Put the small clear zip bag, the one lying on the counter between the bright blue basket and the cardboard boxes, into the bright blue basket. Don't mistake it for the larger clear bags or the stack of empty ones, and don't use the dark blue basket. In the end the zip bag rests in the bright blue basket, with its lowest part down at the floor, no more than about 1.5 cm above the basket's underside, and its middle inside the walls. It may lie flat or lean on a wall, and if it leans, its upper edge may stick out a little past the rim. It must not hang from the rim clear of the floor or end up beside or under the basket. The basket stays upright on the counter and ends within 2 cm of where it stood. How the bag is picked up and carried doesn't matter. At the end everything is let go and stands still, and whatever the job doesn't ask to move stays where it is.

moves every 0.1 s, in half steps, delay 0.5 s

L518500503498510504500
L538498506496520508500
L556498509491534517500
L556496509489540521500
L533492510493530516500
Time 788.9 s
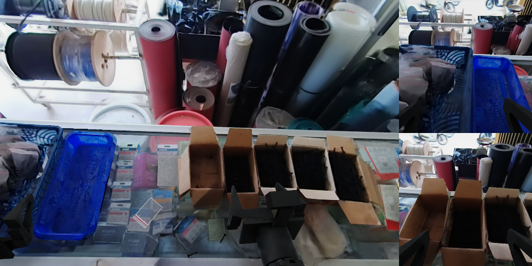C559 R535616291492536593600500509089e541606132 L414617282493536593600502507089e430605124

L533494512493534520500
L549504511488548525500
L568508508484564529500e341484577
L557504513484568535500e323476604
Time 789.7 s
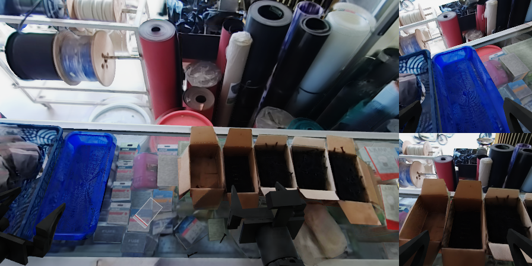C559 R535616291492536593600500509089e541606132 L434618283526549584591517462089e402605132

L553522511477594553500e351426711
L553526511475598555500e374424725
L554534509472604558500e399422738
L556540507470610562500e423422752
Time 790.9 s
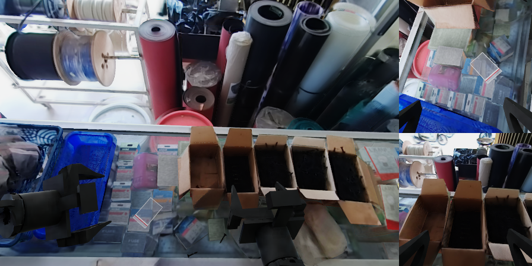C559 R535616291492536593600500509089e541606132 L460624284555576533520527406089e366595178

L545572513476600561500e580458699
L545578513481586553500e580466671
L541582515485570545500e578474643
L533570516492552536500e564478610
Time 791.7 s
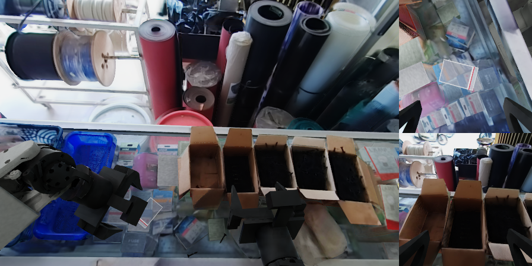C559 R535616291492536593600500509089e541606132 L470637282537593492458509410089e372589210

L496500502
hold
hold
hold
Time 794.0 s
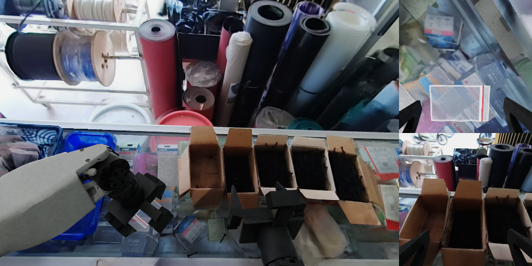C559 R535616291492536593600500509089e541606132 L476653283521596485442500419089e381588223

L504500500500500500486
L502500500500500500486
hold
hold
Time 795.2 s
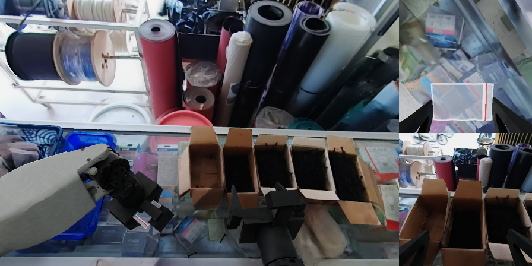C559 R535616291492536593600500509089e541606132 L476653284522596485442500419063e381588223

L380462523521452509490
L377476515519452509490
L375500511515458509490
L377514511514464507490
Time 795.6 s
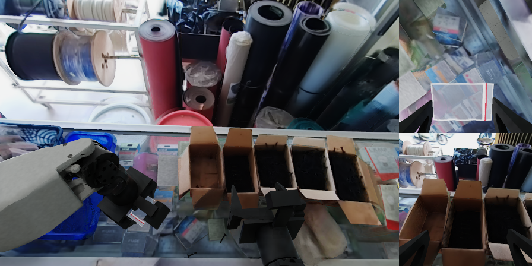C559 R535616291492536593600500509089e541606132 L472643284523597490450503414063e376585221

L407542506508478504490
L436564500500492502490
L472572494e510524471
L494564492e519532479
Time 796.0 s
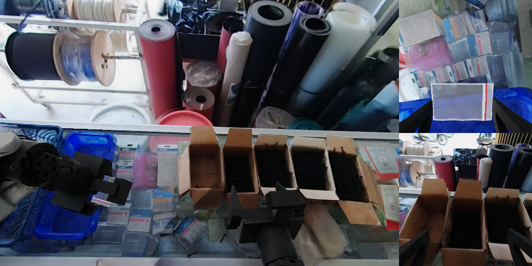C559 R535616291492536593600500509089e541606132 L451633291518598512480516403063e361579212

L504546492
L506530494
L502512500
hold
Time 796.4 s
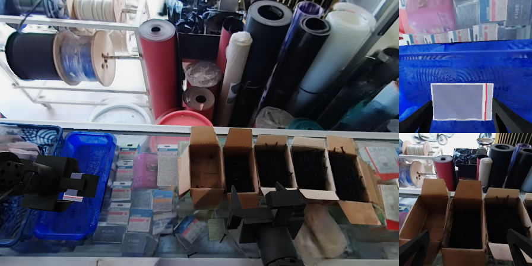C559 R535616291492536593600500509089e541606132 L433641294512597520492521402063e355578203

hold
hold
L500500502500500500524
L500500500500500500524
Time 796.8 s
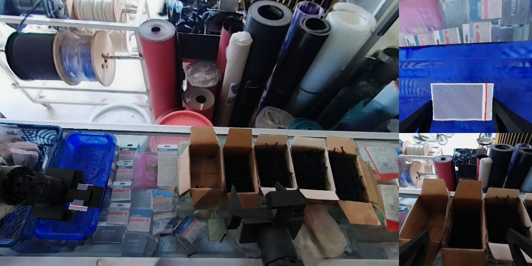C559 R535616291492536593600500509089e541606132 L433650292513598517492518402063e357582200

L500482498500500500518
L502464498
L502434498
L500412500
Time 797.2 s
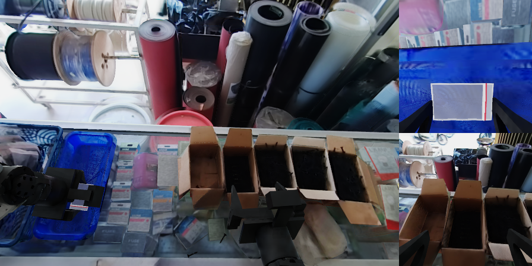C559 R535616291492536593600500509089e541606132 L434650292513598517492519402065e358582200

L498412498
L502424496
L503450490e496496498
L502466492e500504494
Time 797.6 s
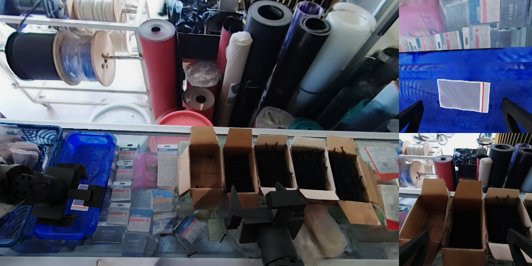C559 R535616291492536593600500509089e541606132 L435647291513598517492518402085e357581200

L503490490
L507504486
L504506492
L502504496
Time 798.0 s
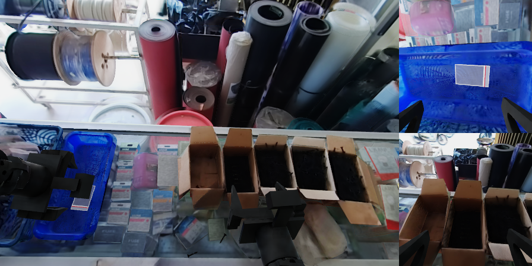C559 R535616291492536593600500509089e541606132 L435630292513597519492520402085e353577202

L502502496
L500502496
hold
hold
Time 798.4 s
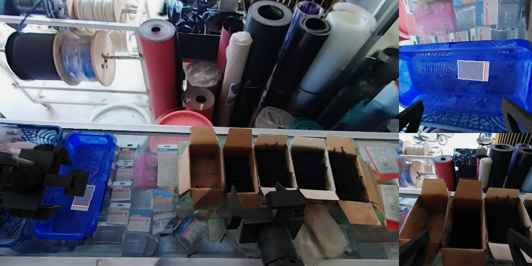C559 R535616291492536593600500509089e541606132 L434627291513597519492520402085e353576202

hold
hold
hold
hold
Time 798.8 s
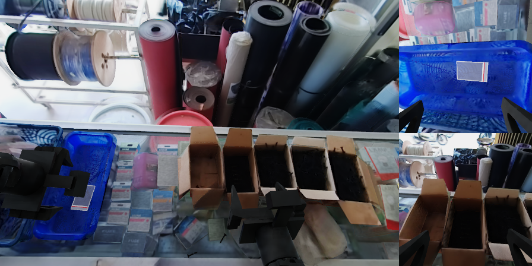C559 R535616291492536593600500509089e541606132 L434627291513597519492520402085e353577202

hold
hold
hold
hold
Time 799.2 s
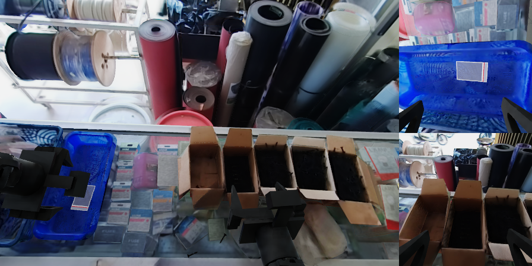C559 R535616291492536593600500509089e541606132 L434627291513597519492520402085e353577202

hold
hold
hold
hold
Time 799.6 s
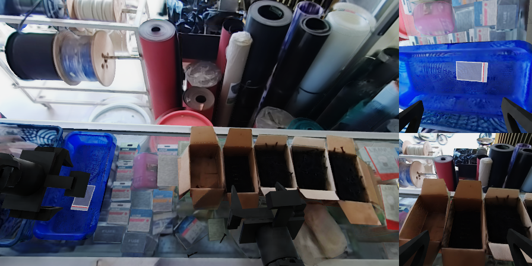C559 R535616291492536593600500509089e541606132 L434627291513597519492520402085e353577202

done
